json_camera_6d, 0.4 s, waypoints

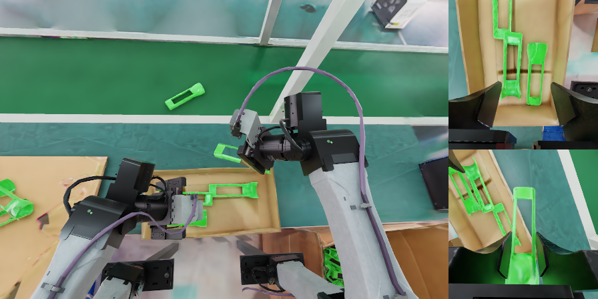R 58 16 526, -69 2 72, 36 -86 36, 39. L -130 165 541, 55 23 80, 6 95 -32, 86. Camera 701, 8 -35 -93
{"right": {"position": [0.058, 0.016, 0.526], "rotation": [-0.628, -0.512, -0.586, 0.362, -0.859, 0.363], "gripper": 0.039}, "left": {"position": [-0.130, 0.165, 0.541], "rotation": [0.832, -0.223, -0.508, 0.060, 0.947, -0.316], "gripper": 0.086}}

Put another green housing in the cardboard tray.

{"right": {"position": [0.058, 0.068, 0.515], "rotation": [-0.654, -0.351, -0.670, 0.144, -0.927, 0.345], "gripper": 0.000}, "left": {"position": [-0.139, 0.047, 0.538], "rotation": [0.727, -0.489, -0.482, 0.324, 0.863, -0.387], "gripper": 0.087}}
